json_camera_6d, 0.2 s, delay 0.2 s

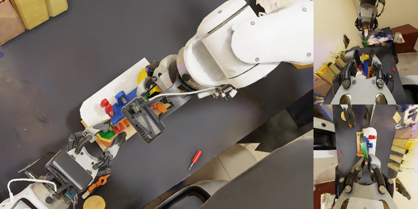R -16 -20 656, -52 26 81, -61 -78 -13, 7. L -80 47 640, 69 -72 10, 71 69 13, 24. Camera 1001, 0 -27 -96
{"right": {"position": [-0.016, -0.020, 0.656], "rotation": [-0.602, 0.562, -0.567, -0.607, -0.784, -0.133], "gripper": 0.007}, "left": {"position": [-0.080, 0.047, 0.640], "rotation": [0.160, 0.021, -0.987, 0.708, 0.695, 0.130], "gripper": 0.024}}

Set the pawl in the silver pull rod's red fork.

{"right": {"position": [-0.016, -0.020, 0.656], "rotation": [-0.602, 0.563, -0.567, -0.607, -0.783, -0.133], "gripper": 0.000}, "left": {"position": [-0.076, 0.045, 0.638], "rotation": [0.165, 0.037, -0.986, 0.696, 0.704, 0.142], "gripper": 0.026}}
